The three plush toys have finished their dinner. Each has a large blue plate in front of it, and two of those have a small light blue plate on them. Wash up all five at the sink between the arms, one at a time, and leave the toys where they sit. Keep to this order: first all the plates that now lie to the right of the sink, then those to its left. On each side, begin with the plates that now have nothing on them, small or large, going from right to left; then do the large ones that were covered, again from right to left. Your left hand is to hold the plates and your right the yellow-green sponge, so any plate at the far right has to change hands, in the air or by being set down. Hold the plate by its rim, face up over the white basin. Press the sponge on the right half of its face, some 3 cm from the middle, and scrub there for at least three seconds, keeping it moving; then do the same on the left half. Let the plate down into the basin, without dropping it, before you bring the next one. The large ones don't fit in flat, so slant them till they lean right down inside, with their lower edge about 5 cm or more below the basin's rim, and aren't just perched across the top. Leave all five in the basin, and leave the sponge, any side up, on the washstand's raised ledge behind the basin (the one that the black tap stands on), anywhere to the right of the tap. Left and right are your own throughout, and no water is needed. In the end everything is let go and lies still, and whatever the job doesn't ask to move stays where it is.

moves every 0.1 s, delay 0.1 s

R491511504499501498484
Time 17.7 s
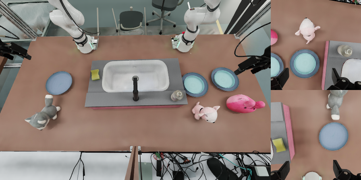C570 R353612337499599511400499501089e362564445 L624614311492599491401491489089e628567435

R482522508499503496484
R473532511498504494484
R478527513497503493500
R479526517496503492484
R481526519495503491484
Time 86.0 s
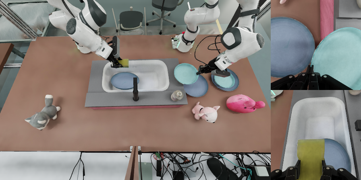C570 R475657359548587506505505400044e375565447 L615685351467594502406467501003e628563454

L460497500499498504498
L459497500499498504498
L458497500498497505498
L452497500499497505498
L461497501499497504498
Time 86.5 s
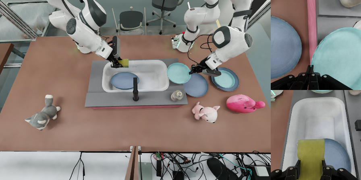C570 R475657359548587506505505400044e375565447 L600684352466594502406466501003e626563456

L460497501499497504498
L457497500499497504498
L451496501499497504498
L460497501499498504498
L459497501499498504498
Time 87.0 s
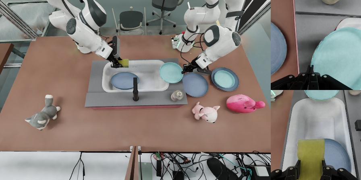C570 R475657359548587506505505400044e375565447 L585684353466594501406465501003e625563456

L457497500500497505498
L451498500500497505498
L460498499500498505498
L458499498500498504498
L455499497501498505498
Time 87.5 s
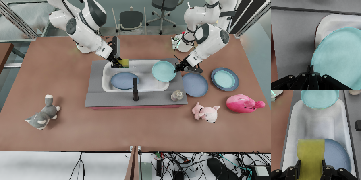C570 R475657359548587506505505400044e375565447 L572683356465594500407465502003e623564457

L448499496501497505498
L456500495501498505498
L453501493502498505498
L450501492502498505498
L444501492502498506498
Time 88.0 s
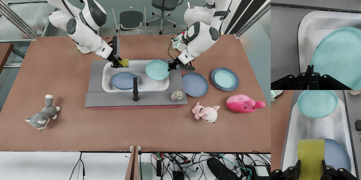C570 R475657359548587506505505400044e375565447 L560681358464593498407464502003e622564456

L452502492503498506498
L451503492503498505498
L449503492503498505498
L443502492503498505498
L452503493503498505498
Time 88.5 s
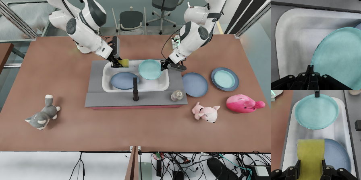C570 R475657359548587506505505400044e375565447 L545681359462593498407462502003e619564452

L451503493503498505498
L450503493502498504498
L445503493502499504498
L454503493502499504498
R500502500 L454504493503499503498
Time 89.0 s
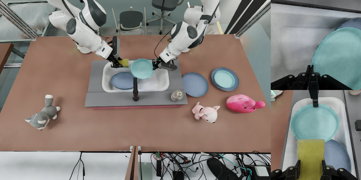C570 R475657359548587506505505400044e375565447 L531680360460592498408460501003e617565448

R500505500 L452505492503499503498
R501507500 L446505492502499502498
R501508500 L455505492502500502498
R502520500500500502490 L453506492503500503498
R503531499 L453506492503499503498
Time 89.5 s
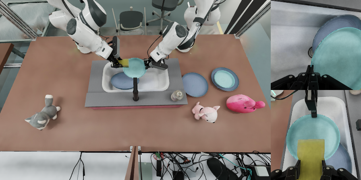C570 R475658360548587507505505400044e376565447 L515679362459591498409459501003e613566442

R504538498499501503490 L452505491502499503498
R504533496499501503490 L461506492502499502498
R503531496 L472506491502499502498
R502527495 L483507490503499502498
R502526495 L489506490502499501498
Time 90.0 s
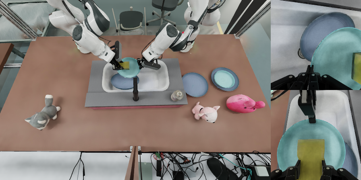C570 R475668360547588507504506400044e377566443 L505679362458591498409458501003e610568437

R502524496 L491506490
R502521497 L491506491
R503518498 L492506491
R503517498 L494505493
R503516498 L497503495
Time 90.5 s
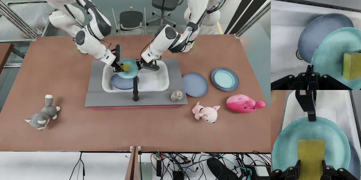C570 R475674360546588507503506400044e378567441 L503680360457590499410457500003e609569434

R503516498 L500501497
R504516498 L502498499
R504514499 L503497501
R504511499 L503497502
R504508499 L503498502
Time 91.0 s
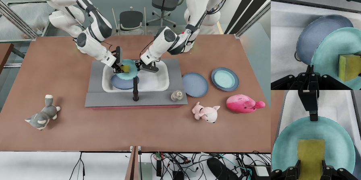C570 R474677360546589507504506400044e378567439 L502681359457590500410457500003e608570432

R505507499 L503498502
R505506499 L503498502
R504506499 L503498502
R502505499 L503498502
R500504499 L503498502
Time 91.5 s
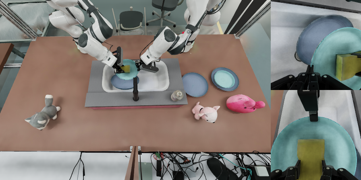C570 R476678360546588506504505400044e379567439 L502681359457590499410457500003e608570432

R499502499 L503499502
R498501499 L503498503
R498501499 L502498502
R498501498 L502499502
R497501498 L501499502
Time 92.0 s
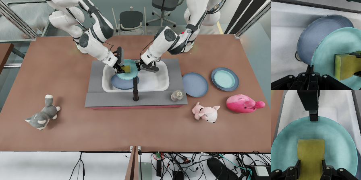C570 R476678360546588506504505400044e379567438 L503681359457590499410457500003e608570432

R497501498
R497501498
R498501499
hold
hold
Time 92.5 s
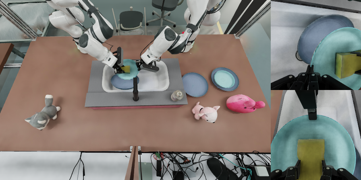C570 R476679359546589506504504400044e379568438 L503681359457590499410457500003e608570433

hold
hold
R499502494502500498490
R499503487503501495490
R505503490502501495490
R511502495502500495490
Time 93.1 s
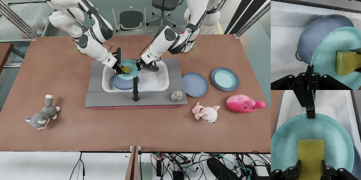C570 R475679357546589506503504400044e379568437 L503681359457590499410457500003e608570433

R512501509502500495490
R511499520502500495490 L498498500
R505498525501500495490 L497497500
R499498528501500496490 L497497499
R492497519500501497490 L498497497
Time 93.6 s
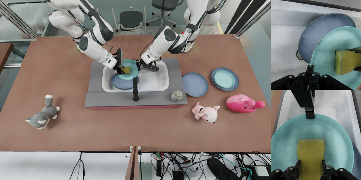C570 R476681359548588507504506400044e379568436 L504681360458591500409458500003e608569433

R487495511500501497490 L498497496
R489495498 L499497495
R490496488 L500498494
R497497484 L500499495
R504498483 L500500497
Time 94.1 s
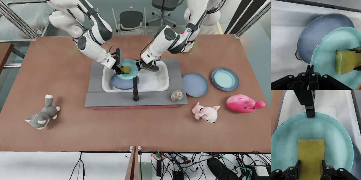C570 R474680358548587506504505400044e379568437 L503680360457590499410457500003e609569433

R511500493
R516501502 L499503503
R514501515 L498503504
R512500526 L497503505
R506499529 L497502504
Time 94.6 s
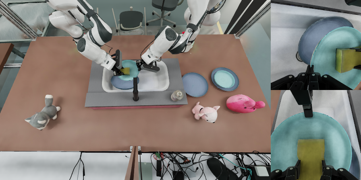C570 R475680357549587506503505400044e379568436 L504680359457590499410457499003e609569433

R498499530 L498502503
R491498520 L498501500
R487496512 L499500498
R489496500 L500500496
R490496489 L500500495
